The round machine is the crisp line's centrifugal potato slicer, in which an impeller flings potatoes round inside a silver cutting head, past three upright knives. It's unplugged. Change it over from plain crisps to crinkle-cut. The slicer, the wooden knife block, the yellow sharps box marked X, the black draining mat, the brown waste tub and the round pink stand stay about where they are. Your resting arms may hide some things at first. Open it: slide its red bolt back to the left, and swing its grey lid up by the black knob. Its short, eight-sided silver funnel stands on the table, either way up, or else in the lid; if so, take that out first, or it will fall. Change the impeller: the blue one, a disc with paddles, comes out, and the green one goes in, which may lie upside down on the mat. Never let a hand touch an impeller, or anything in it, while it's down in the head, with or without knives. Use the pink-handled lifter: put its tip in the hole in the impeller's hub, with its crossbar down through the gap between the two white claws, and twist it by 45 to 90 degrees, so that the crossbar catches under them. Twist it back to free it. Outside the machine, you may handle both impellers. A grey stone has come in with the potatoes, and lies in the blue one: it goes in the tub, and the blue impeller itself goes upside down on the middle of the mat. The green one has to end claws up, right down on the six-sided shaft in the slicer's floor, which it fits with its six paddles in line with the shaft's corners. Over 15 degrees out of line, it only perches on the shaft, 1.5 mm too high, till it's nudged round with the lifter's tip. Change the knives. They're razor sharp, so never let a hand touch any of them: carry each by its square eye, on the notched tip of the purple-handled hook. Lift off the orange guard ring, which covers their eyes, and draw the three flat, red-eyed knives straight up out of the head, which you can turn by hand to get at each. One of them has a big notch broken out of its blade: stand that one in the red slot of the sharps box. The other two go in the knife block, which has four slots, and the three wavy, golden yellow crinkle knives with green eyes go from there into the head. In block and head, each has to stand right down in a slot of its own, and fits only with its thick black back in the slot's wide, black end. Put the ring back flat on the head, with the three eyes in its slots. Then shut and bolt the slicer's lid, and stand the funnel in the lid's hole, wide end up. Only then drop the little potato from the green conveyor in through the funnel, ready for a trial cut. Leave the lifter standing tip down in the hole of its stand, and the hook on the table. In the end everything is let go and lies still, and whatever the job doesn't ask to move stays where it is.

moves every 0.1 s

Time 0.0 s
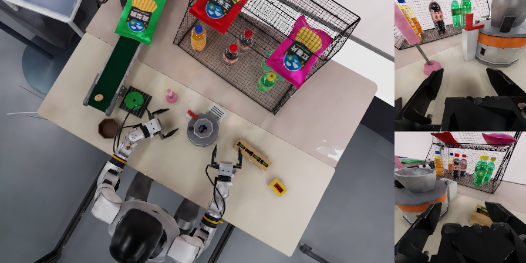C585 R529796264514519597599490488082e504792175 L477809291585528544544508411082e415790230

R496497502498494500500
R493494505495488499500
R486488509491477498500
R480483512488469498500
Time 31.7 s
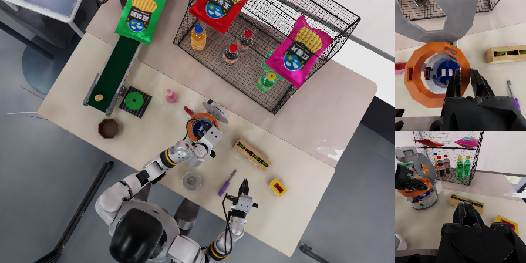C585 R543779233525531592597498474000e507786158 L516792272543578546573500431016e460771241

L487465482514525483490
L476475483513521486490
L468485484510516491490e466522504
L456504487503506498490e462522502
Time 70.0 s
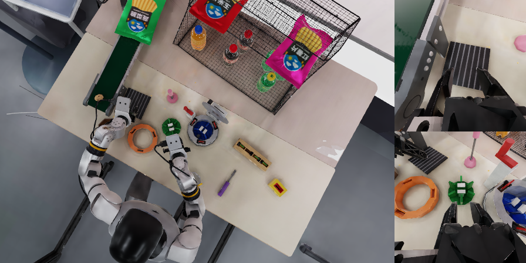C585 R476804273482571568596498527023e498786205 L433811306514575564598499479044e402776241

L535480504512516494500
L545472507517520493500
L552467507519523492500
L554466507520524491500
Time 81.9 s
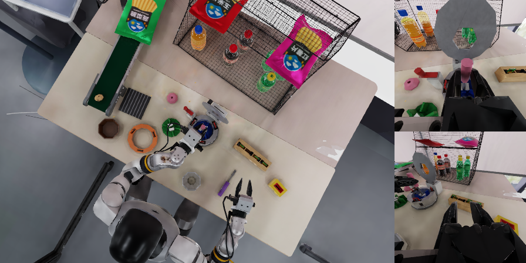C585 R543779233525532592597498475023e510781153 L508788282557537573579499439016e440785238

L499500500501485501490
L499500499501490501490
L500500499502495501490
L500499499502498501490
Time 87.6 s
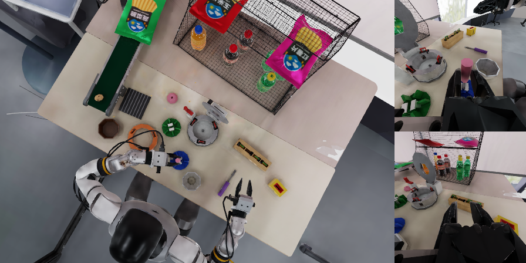C585 R543779233525532592597498475023e510781153 L485792248593537492492500400016e400779235

L497503504
L496503505
L496503504
L496503504
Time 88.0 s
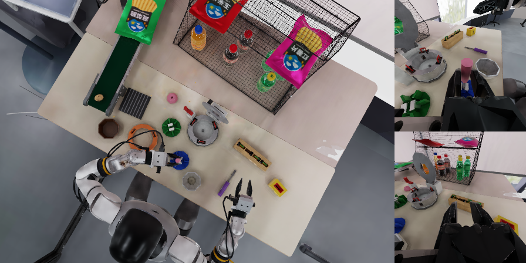C585 R543779233525532592597498475023e510781153 L485792248593536493492500400016e400779235

L497502504
L498501504
L498502503
L499502502
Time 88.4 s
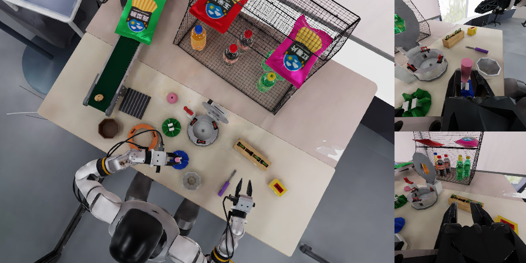C585 R543779233525532592597498475023e510781153 L485792249593537494493500400016e400779235

L499501501
hold
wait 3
L500500499500502500490
L500500499500505500490
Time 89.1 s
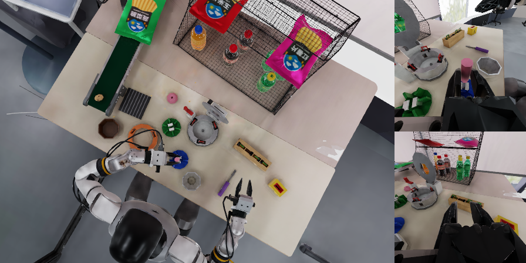C585 R543779233525532592597498475023e510781153 L485792249593537493492500400016e400778235

L500500499500512500490
L500500498500517500490
L500500497500521500490
L500500497500521500490
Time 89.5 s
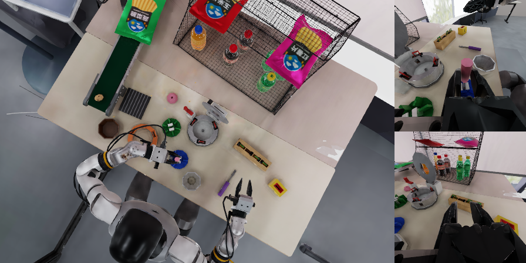C585 R543779233525532592597498475023e510781153 L485792248589537474472501404016e402776240

L499501497500522500490
L499501497499521500490
L499501498499521500490
L499501497499522500490
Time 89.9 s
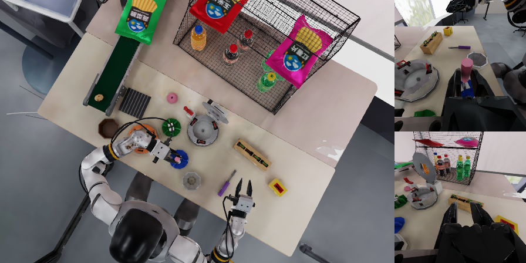C585 R543779233525532592597498475023e510781153 L484792247580537452448501414016e407775245

L498501498500522500490
L499501497500522500490
L499501497500521500490
L498501498500521501490
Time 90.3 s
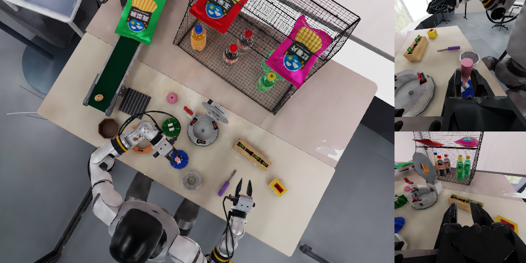C585 R543779233525532592597498475023e510781153 L484792246565537433428501431016e415774250

L498500499500517500490
L499500499499512500490e513488512
L500500499499506500490e505489508
L501498499
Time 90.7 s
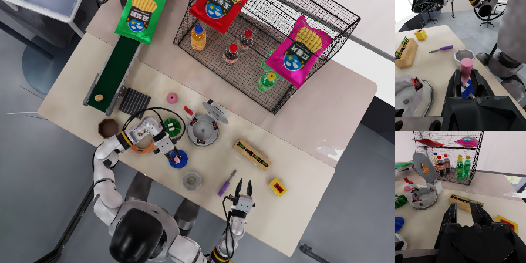C585 R543779233525532592597498475023e510781153 L482793246555538425419500441016e419771253

L502493499
L502489500
L502485500
L503483500
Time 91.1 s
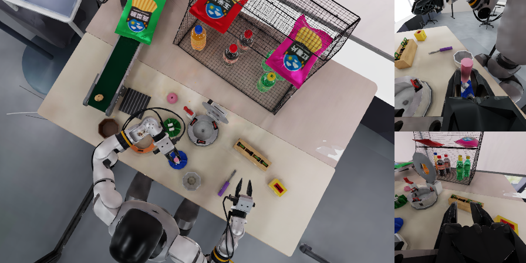C585 R543779233525532592597498475023e510781153 L482791245554538425419499441016e418770254

L503486501e498488506
L504490501e499489505
L503494500
L503496499
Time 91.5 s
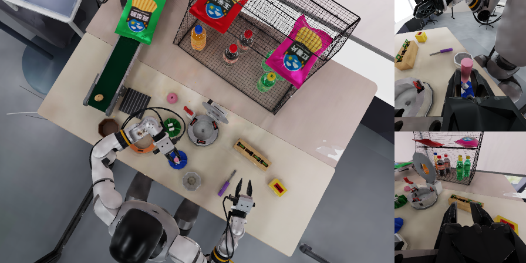C585 R543779233525532592597498475023e510781153 L482789245554537425419499441016e418768255

L502495501
L502495501
L502496501
L501498501
